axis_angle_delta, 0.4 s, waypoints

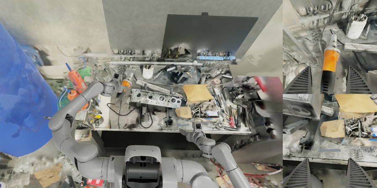R 334 -326 104, 58 5 -81, 9 -100 0, 102. L 652 175 162, 61 -11 -79, -23 -97 -4, 95. Camera -110 16 1275, 53 0 -85, 3 -100 2

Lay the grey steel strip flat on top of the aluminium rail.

right position: 0.0 0.0 0.0; rotation: -0.84 0.41 -0.36 0.1; gripper: 10.4
left position: -6.2 3.4 4.7; rotation: -0.35 -0.90 0.24 10.8; gripper: 9.6
